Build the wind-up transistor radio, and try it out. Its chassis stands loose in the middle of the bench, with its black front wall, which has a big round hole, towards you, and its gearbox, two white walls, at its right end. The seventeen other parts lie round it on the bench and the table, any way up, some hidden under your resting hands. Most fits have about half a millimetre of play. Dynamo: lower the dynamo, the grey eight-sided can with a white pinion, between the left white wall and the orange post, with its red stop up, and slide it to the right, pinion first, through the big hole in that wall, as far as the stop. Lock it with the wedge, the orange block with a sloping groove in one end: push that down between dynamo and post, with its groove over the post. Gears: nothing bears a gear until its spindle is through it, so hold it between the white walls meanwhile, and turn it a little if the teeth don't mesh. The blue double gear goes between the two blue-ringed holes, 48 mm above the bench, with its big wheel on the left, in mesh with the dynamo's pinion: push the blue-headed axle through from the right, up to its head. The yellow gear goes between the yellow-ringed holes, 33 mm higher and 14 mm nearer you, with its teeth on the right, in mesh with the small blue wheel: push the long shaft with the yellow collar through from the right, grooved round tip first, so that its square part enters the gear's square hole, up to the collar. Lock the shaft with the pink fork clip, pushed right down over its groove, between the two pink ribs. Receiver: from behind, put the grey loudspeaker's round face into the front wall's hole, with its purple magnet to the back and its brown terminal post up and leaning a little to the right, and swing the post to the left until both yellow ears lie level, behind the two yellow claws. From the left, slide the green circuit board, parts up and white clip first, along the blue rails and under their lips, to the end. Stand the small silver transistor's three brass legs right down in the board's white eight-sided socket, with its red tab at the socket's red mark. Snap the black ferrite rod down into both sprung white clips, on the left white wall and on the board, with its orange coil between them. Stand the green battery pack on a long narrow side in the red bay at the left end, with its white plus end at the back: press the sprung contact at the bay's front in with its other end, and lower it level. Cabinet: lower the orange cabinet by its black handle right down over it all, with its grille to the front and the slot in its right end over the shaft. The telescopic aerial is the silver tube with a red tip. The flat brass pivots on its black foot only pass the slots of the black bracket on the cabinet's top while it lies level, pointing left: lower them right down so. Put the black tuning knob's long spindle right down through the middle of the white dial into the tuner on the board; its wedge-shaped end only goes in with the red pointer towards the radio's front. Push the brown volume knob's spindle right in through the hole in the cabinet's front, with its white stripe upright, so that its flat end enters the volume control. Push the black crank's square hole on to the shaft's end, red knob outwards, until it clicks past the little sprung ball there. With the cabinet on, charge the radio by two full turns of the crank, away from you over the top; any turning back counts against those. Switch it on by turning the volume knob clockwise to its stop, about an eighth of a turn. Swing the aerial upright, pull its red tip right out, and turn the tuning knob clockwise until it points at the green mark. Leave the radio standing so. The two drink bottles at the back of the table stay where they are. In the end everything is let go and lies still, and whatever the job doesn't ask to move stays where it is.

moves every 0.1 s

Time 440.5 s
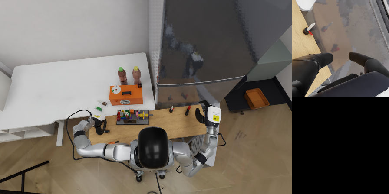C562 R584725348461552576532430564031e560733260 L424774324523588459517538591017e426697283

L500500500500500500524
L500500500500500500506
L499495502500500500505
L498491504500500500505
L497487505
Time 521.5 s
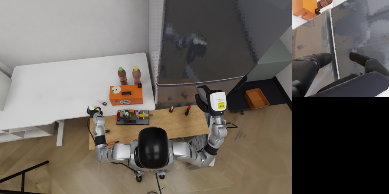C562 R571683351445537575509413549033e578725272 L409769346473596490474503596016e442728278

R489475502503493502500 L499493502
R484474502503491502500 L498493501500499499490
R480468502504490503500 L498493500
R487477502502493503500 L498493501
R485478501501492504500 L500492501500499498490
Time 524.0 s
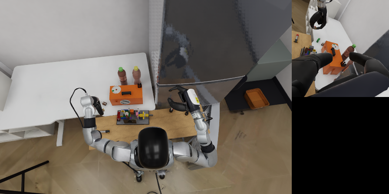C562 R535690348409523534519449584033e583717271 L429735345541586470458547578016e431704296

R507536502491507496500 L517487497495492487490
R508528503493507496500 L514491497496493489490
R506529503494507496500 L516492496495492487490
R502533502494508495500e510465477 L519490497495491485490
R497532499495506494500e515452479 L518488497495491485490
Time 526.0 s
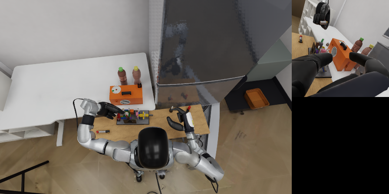C562 R537725334409500540536454581033e582709256 L465723339598515487491592539016e428691293

R471537478504496506500 L519492503498492486490
R476530482502496504500 L514492503499494489490
R471527485501496504500 L514492503498494488490e499503496
R466524487502496504500 L515493502498493488490e498505495
R460525488502497505500 L519495500496492486490
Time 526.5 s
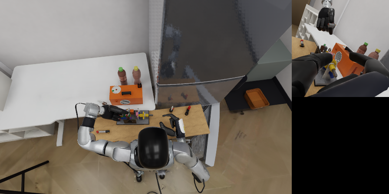C562 R526735329409489539540453579033e571724256 L472724338600499495502594534016e428695291

R466521487501495503500 L515494501497494488490
R464515491501495503500 L519493502497492485490
R460510496502496504500 L523496500495490482490
R473507500501499502500 L529496498494489478490
R489508501500499499500 L529493500495489478490e505531486
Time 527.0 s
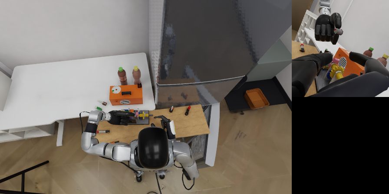C562 R514740328409483537541452578033e562731258 L482727336597477508520595526016e429706287

R498506499 L527494500494488478490e507530483
R497503498 L527495499493488477490
R496501497 L526495499494489476490
R495501496 L522497500495490479490
R495501496 L519499500495491481490e512520482
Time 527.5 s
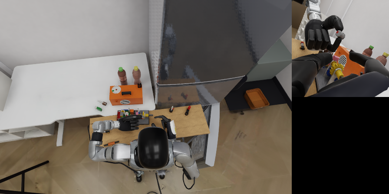C562 R515741329409484538540452578033e563731259 L493731334584453526543588521016e434720279

R495501496 L517499500495492482490e512517483
R495501497 L511498500496494487490
R496501497 L510498499496494487490
R497500498 L508499499496495488490
R498500499 L509499499496495487490
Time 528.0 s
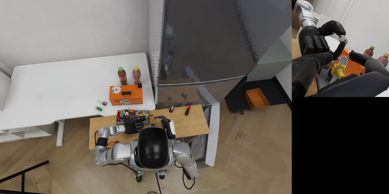C562 R514741328408484537540452578033e562732258 L498733334573441535555581521016e439725274

L504502500497497494490
L500505501497497498490
L497506501497498501490
L497506501498499502490
L498504501
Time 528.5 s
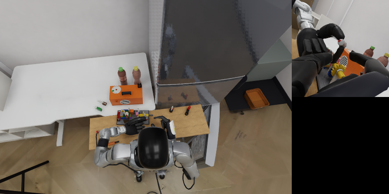C562 R514741328408484537540452578033e562732258 L498735334574443537553582521016e440726273

L499502501
L499500501498499498490
L500498500498499497490
L500497500498499497490
L500497501498499497490
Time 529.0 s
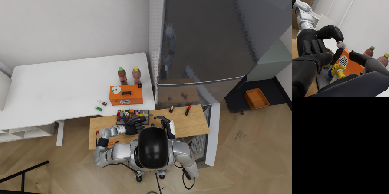C562 R514741328408484537540452578033e562732258 L498736334575445537551583521016e439726273

L500496500498499496490
L500496500499499497490
L500498500
hold
hold
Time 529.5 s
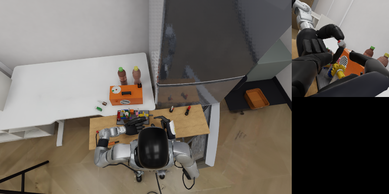C562 R514741328408484537540452578033e562732258 L498735334573443538553582520016e440726272

L504502499498498495490
L507505498496496492490
L508506497496496492490
L507507497496496492490
L507506497496496491490
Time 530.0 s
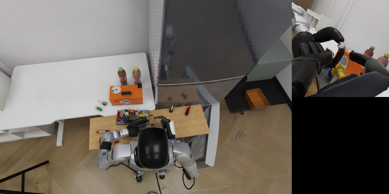C562 R514741328408484537540452578033e562732258 L501737333563437546562576520016e443729270

L508507496495495489490
L506506496496497492490
L503504498498498496490
L500503500
hold
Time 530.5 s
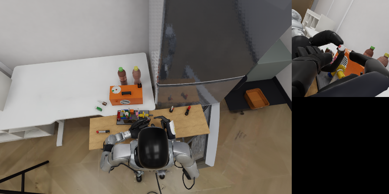C562 R514741328408484537540452578033e562732258 L501738334554434551567571521016e447731267

L501502498
L502501497
L502500497
L503501497
L503501497
L502500497
L502500498
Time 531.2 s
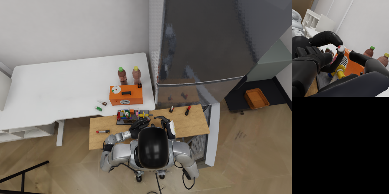C562 R514741328408484537540452578033e562732259 L501739333555434551567571521016e447731267

L501499499
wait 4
R493499504503499497500
R488498508505499496500
R488499508505499496500
R491499506503500497500
R493500505
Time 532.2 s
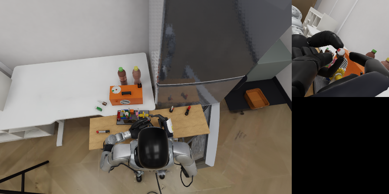C562 R510741331407486534536447576033e561733261 L502739333555434551567571520016e447731267

R493498505
R492496504
R494496502501499500500
R493497501
R493498502
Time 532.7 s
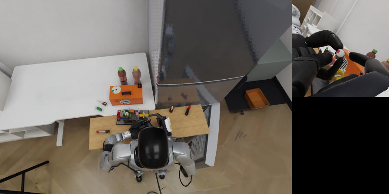C562 R507740332407487534536446576033e559734261 L502739333555434551567571521016e447731267

R493499502
R495499501
R497500500
hold
hold
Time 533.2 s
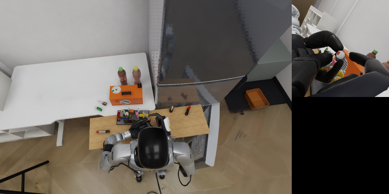C562 R506740332407487534536446576033e559734262 L502739333555434551567571521016e447731267

R499499500500500500465
R499499500500500500465
R500499500500500500489
R500499499500500500489
R500499499500500500489
hold
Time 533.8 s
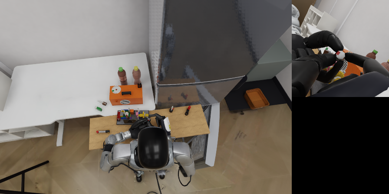C562 R506740332407487534536446576016e558734262 L502739333555434551567571520016e447731267

hold
hold
L500500500501499501524
L500500500501499501524
L500501500500500501518
L500502500500500501506
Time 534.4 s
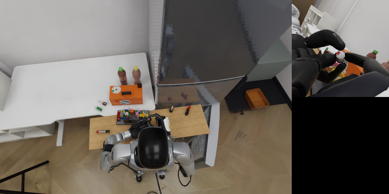C562 R506740332407487534535446576016e558734261 L502738333555433550567571522026e447731267

L497507496
L492512493
L490515491
L490517490
R500498501500499499490 L490516490
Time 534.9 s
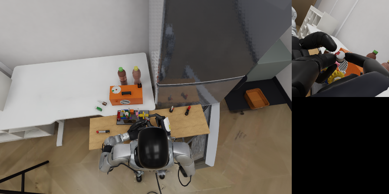C562 R506740332407487534535446576016e559734261 L499742331555433550567571522026e445730266

R500497502 L490516489
R499495503500498497490 L486516489501499507500
R500494506500498497490 L481516489504498513500
R497493509500496494490 L474512490507497519500
R496492514500495493490 L470506493510497520500
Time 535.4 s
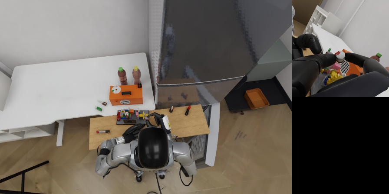C562 R504737333404492528527444578016e561734262 L491748326563440550555580526026e442726262

R493492518500495492490 L466502495511497522500
R492493521500495492490 L464500497512497522500
R488495525500494491490 L462497498512497523500
R485496529500493489490 L461496499512497523500
R480498533499492488490 L462494500512497522500
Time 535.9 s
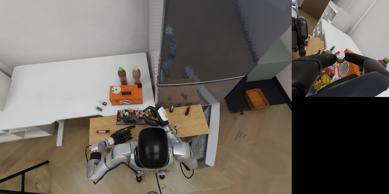C562 R497735342401505516510440579016e563735271 L476747323578457546526588539027e436716255

R477500534498491486490 L463494501512497521500
R482501527497493489490 L472495502509498516500
R481502527497493489490 L471495502509498517500
R478501529496493488490 L468494501509498519500
R482500526497494490490 L472496501508498517500
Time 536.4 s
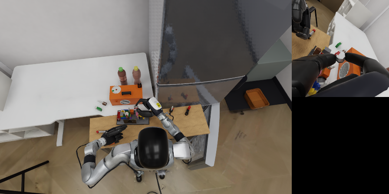C562 R487735352403524501486442580016e561735288 L464745322585471544504587549027e435708251

R483502525496494488490 L470494502509498518500
R479502526495493486490 L466494501509497520500
R475499526495492484490 L460492501510496524500
R477500522493492483490 L460490502511497525500
R481501517492492483490 L460489503512497526500
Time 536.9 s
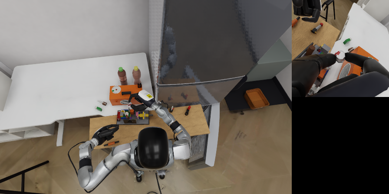C562 R475736359413546485461453579016e556730304 L452742321588489546480579558027e435703247

R483500514492492483490 L459490503512497527500
R486499508492493483490 L460489503512496527500
R488497504492494482490 L460489503511496527500
R490498499491494482490 L461489502511496527500
R492499497491495482490 L462488502511496527500
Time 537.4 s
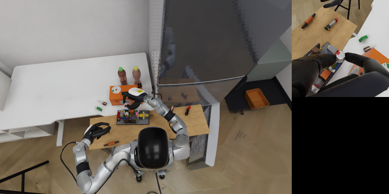C562 R468737358433566467439476576016e549720317 L440738321586510550455558567027e438700242

R494505497490496483490 L463488502510496527500
R496510498490496484490 L464488502510496527500
R499514496492498489490 L465487502510496527500
R502516493494499494490 L466487501510496527500
R501505497 L468487500510496527500
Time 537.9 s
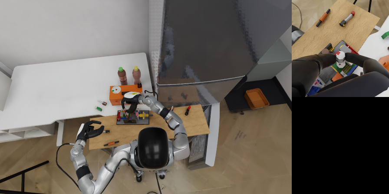C562 R467746352450573453431500572016e544716321 L430734321577529556437531571027e441701239

R501495504 L469487500510496527500
R500488509 L471487500509496527500
R499487509502502502490 L473487500509496527500
R499487509502502502490 L475486500509496527500
R499487510502502502490 L477486500509496527500
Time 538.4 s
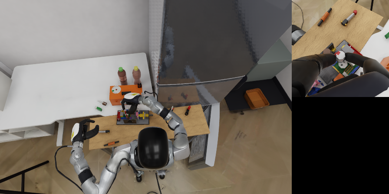C562 R467746352451573452430500572016e544716321 L423730321563543565428500569027e446704236

R499489509501502502490 L479486500509496528500
R500492507 L481487500509496528500
R500496504 L484488500509497527500
R500498501 L486488500509497527500
L489490500508497526500
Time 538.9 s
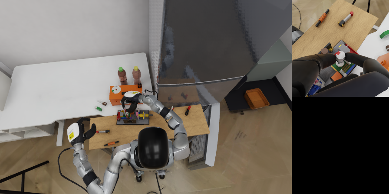C562 R467744354449573454432498573016e543715321 L418727322543551575430466563027e451709235

L491492500508497526500
L494492500508497526500
L496493499508497526500
L499497500504498517500
L502500501501501509500
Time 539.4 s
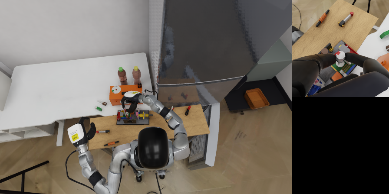C562 R467744354449573454432499573016e543715321 L418725323526551582441441556027e456715236

L504500502499502503500
L502500501
hold
L497500498
L495500497499499503500
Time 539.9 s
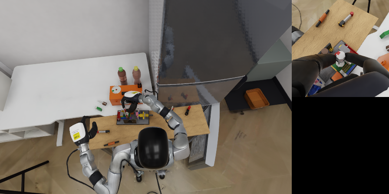C562 R467744354449573454432499573016e543715321 L420725324528551581442441557027e456716236

L495500497499499503500
L495499497
L496499498
L497500499
hold
